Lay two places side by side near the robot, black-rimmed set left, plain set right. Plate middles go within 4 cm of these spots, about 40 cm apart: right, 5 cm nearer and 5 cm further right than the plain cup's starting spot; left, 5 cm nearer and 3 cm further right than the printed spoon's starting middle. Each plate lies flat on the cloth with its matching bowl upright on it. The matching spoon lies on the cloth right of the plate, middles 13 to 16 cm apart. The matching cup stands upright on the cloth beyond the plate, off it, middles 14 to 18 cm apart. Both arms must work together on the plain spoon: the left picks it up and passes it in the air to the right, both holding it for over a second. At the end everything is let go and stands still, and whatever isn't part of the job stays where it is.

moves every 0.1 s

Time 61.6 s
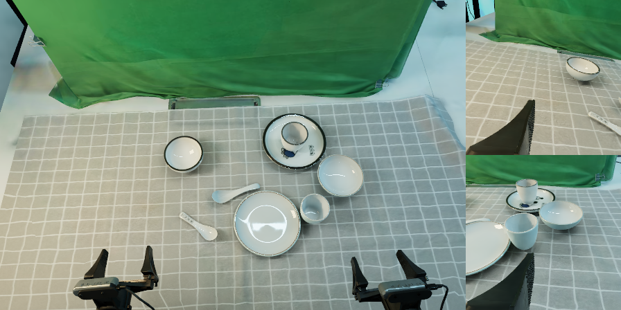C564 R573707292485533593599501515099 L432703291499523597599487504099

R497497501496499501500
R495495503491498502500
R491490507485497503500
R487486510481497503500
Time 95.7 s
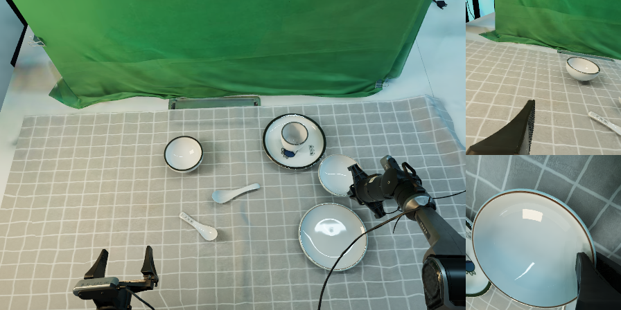C564 R573734336485596525546530416005 L432703291499523597599487504099

R501460503503500499495
R502470503503500499495
R502481503
R502488503
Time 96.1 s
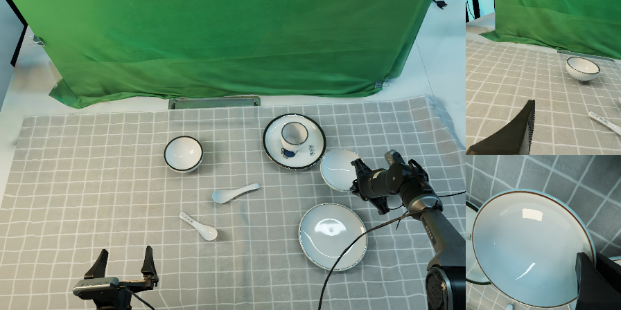C564 R573726337484595526545531416005 L432703291499523597599487504099

R502490503
R502490503
R502490504
R502492503
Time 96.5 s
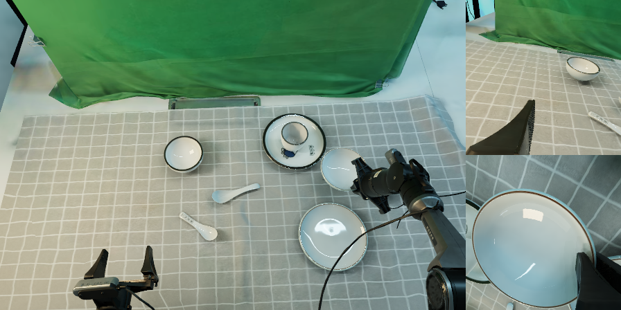C564 R573725337485595527546531417005 L432703291499523597599487504099

R501495502
R501497501
hold
hold
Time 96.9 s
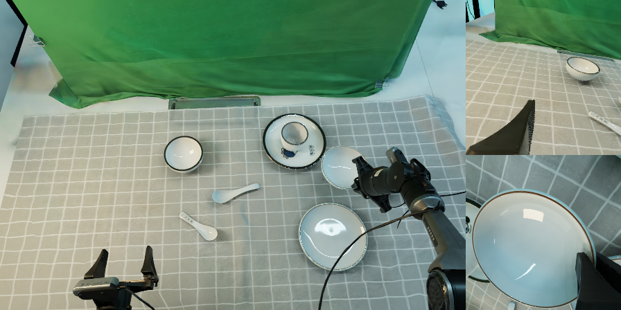C564 R573724337485595528547532417005 L432703291499523597599487504099

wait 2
R500501492500496500496
R499502484500492500495
R497503472499486500496
R496505464498481500495
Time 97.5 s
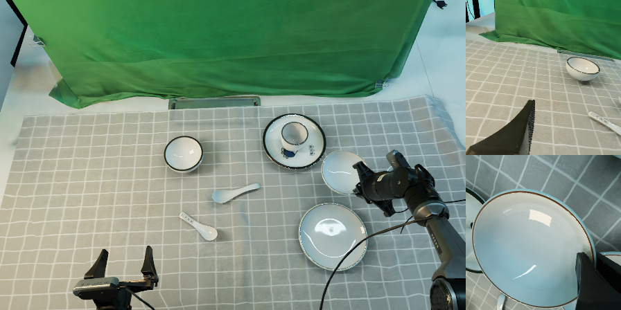C564 R573723334484595528553532421005 L432703291499523597599487504099

R494506459498479500495
R494506458498478501496
R494506457499478501495
R494506458499478501495
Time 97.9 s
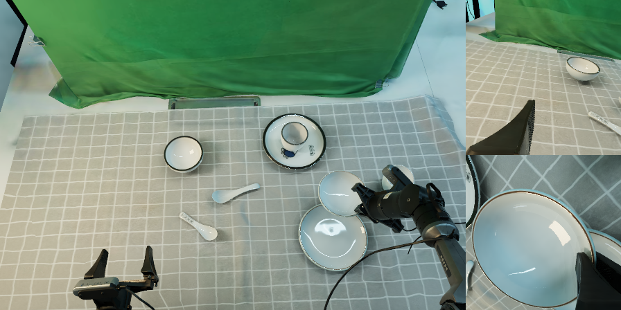C564 R572723320478595522572531438005 L432703291499523597599487504099

R493506458498478501495
R493506458498479501495
R494505470498485501495
R495510475498488501495
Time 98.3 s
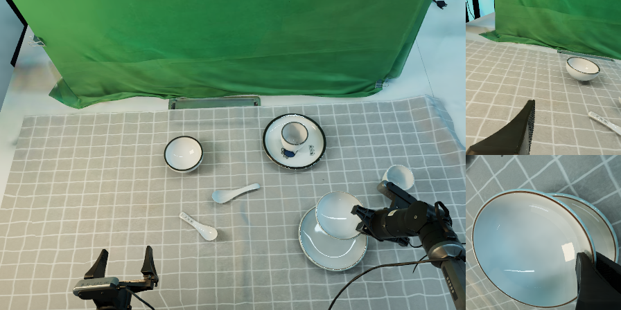C564 R571724309475595517584530454005 L432703291499523597599487504099

R495515478498490502495
R496517478498491502495
R496518486499494502495
R497516494
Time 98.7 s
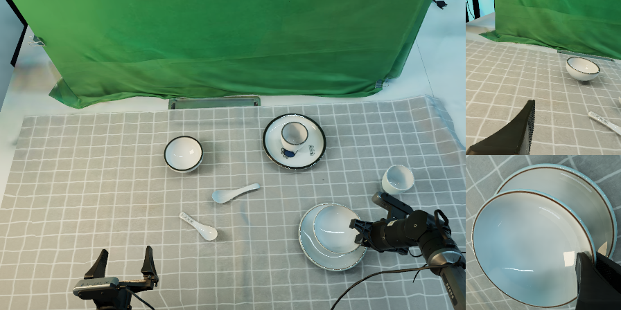C564 R570728303473595513588530462005 L432703291499523597599487504099

R498515498
R498515498
R499516497
R499516497
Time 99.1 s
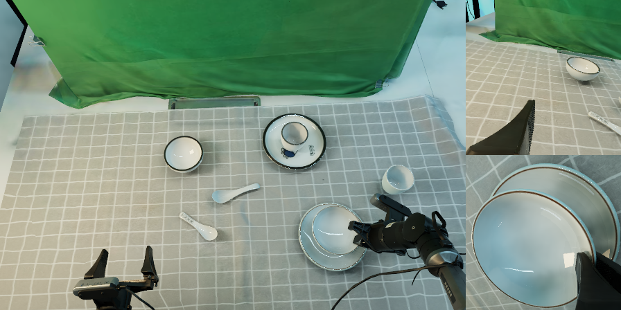C564 R570730304472595514588531463005 L432703291499523597599487504099

R498516497
R498514497
R498511497
R498508497
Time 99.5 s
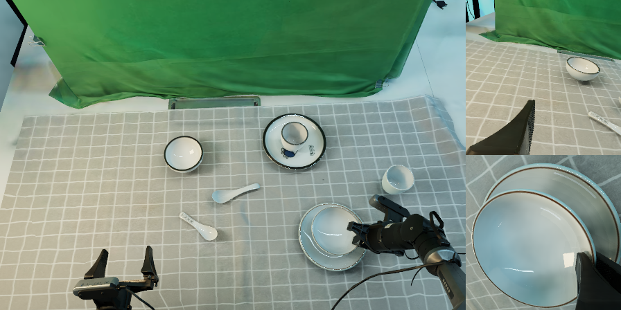C564 R570733304472595515588531463005 L432703291499523597599487504099

R498507496
R498507496
R498507496
R498505497
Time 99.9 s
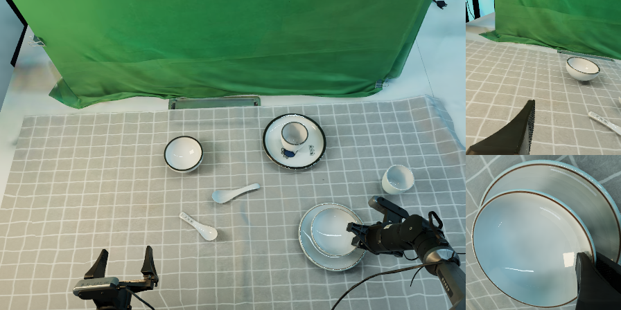C564 R570734303472595514587531463005 L432703291499523597599487504099

R499503498
hold
hold
hold
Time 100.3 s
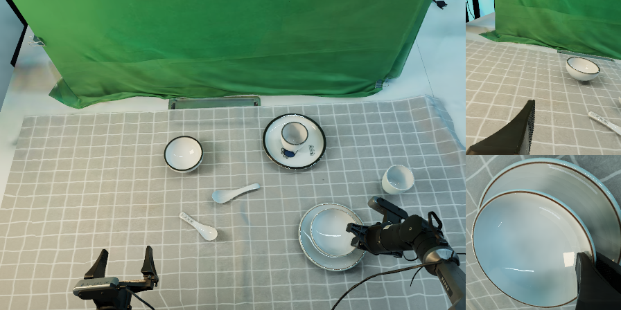C564 R570734303471595514587532462005 L432703291499523597599487504099

R501499499500500500540 L504497502497503502466
R501498499499500500540 L508495505494506504466
R503491498499500500529 L514490509490510507480
R505484497499500500509 L518487513488513510500
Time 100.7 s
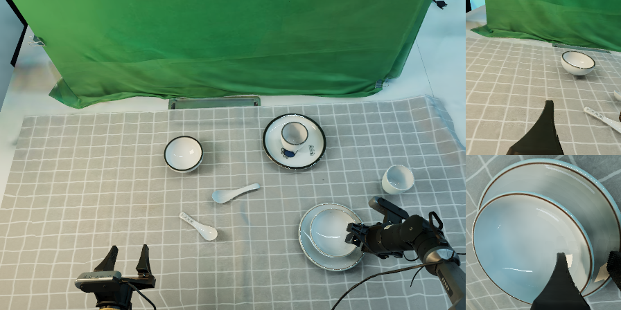C564 R570734303471595513587532462043 L435702293504531595599490499066

R506474497 L520487516487516511500
R507466497 L522489518486517512500
R509465502502500496500 L523492521487518511500
R511467507503502494500 L524494523487519511500
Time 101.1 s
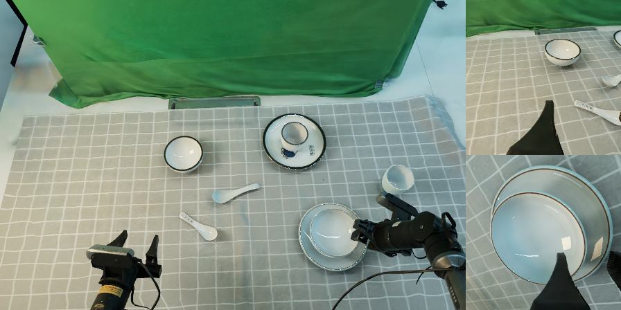C564 R571726303471595514587532462043 L441698298514544589599500484066

R516476516505504490500 L526497525488520509500
R520483522506506488500 L528498526489521508500
R522489526508507486500 L530501528490521507500
R523491530509508485500 L531503528490520506500
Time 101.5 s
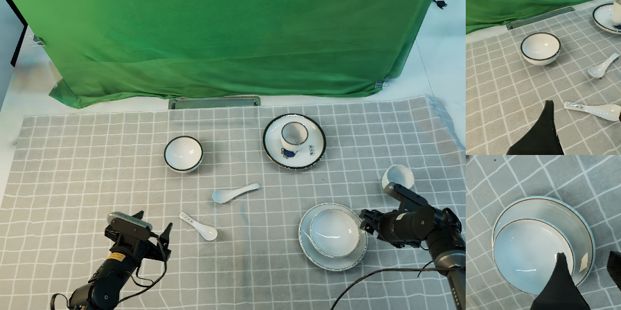C564 R578720309484596521587524457043 L450697308528559576591507460066

R524493532510508484500 L532506527491520505500
R524494533510509484500 L532508526492519505500
R524493534511508485500 L532511525493519504500
R523493534511508485500 L532513525493519504500
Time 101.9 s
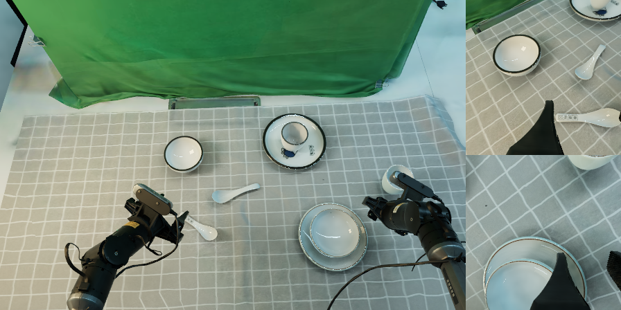C564 R585720318502595531586514451043 L459701318539568562581507442066

R523492535511508485500 L532516523493518503500
R522491535511508485500 L533516522495518502500
R523491535511508485500 L533518520495518501500
R522490535511508485500 L533519519495518501500
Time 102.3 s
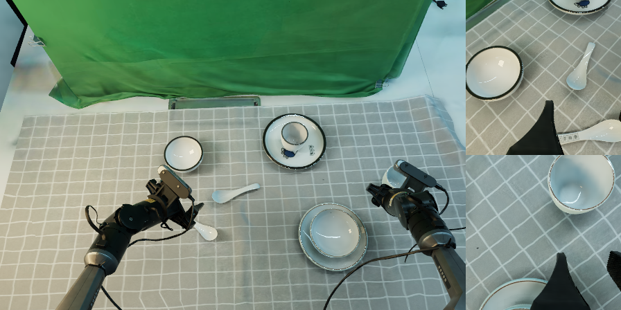C564 R592720328520590538583506444043 L467707326546573550569506428066

R522490535511508485500 L533521517496517501500
R522489535511508485500 L533522515496516500500
R515490525509505489500 L532524514496516499500
R508491516506502494500 L532524513496516499500
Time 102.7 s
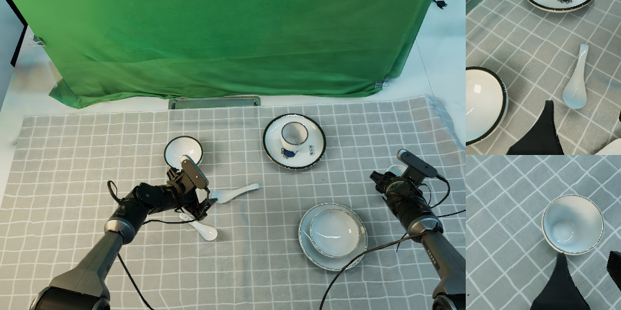C564 R599719336535583543578500437043 L476715333553576539556504417066

R502492509504500497500 L530523510497515499500
R500493507503500498500 L527521507498513499500
R500493506 L523517505498511498500
R500493506 L517510502498507498500
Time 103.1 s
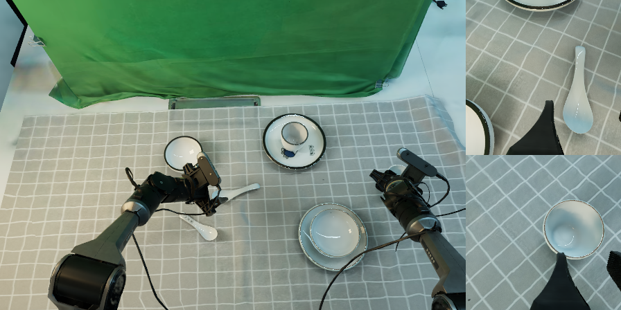C564 R599718337536582545578500437043 L483723336557577531545503411066

R500494505 L515507501498506498500
R500496503 L514507501498505498500
L514507501498506498500
L512507500499505498500
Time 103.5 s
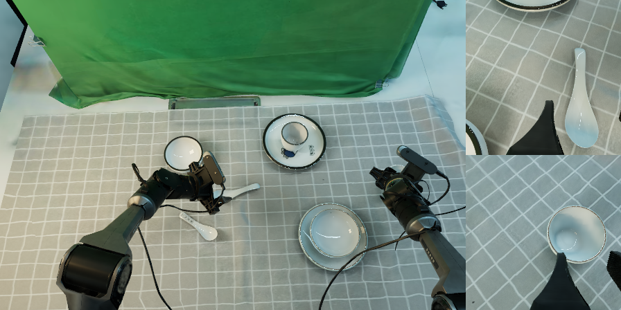C564 R599717339536581546578500438043 L486725338558577527541502409066

L512505499499505498500
L512505499499505498500
L512505500498505498500
L511504499498504498500
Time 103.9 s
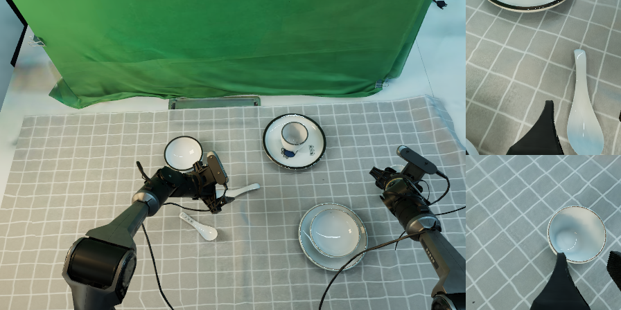C564 R599717339536581546578500438043 L487727338559577525538501408066

L509502498498503498500
L507500497499502498500
L506499497
L506499497
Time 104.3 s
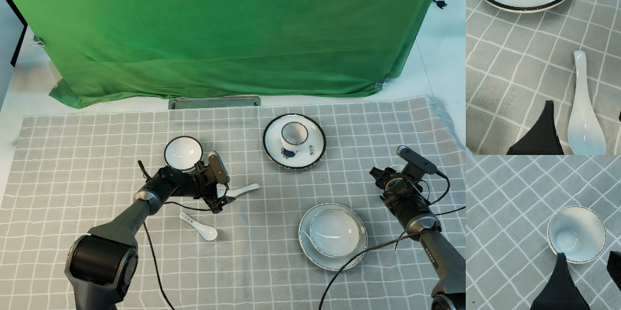C564 R599717339536581546578500438043 L488728339560576524537501407066

L506499497
L505499497
L503499498
hold
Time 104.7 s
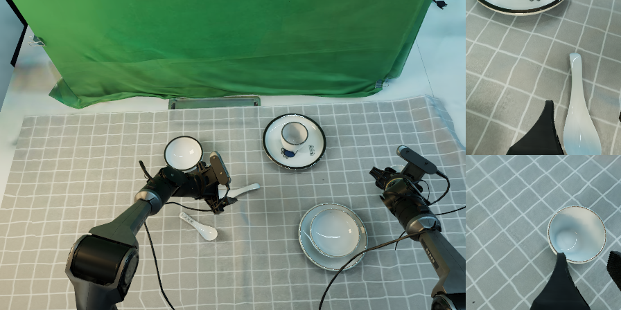C564 R599717339536581546578500438043 L489728338561576523536499407066

hold
hold
hold
R500500500500500500540 L500500500500500500467
R500500500500500500540 L500500500500500500467
